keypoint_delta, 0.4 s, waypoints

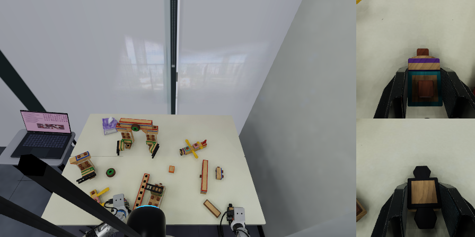R 306 987 267, 1 51 86, 100 0 -2, 31. L -264 976 290, -16 72 68, 97 1 22, 31. Camera 1000, 2 73 68, 100 -2 0

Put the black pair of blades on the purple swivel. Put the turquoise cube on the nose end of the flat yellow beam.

R498472504525498500464498501 L500472505472495498533496512
